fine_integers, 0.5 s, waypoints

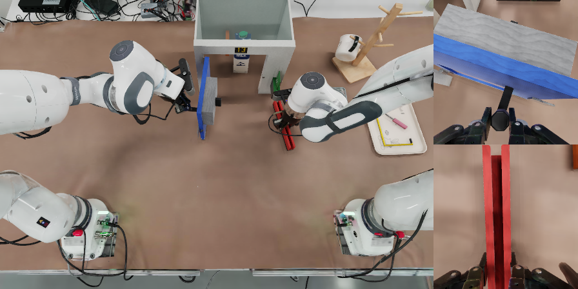R 368 -262 34, -1 1 -100, 21 -98 -1, 27. L 381 139 211, 9 -36 -93, -97 -24 0, 23. Camera -89 21 1043, 35 1 -94, 0 -100 -1
36807,-26160,3381,-31119,-3381,73,2727,38061,13946,21071,22639,-17695,4348,2255

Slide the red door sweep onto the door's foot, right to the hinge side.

25391,-10871,6637,-31423,-1329,-115,1,38071,13959,21070,22648,-17683,4350,0
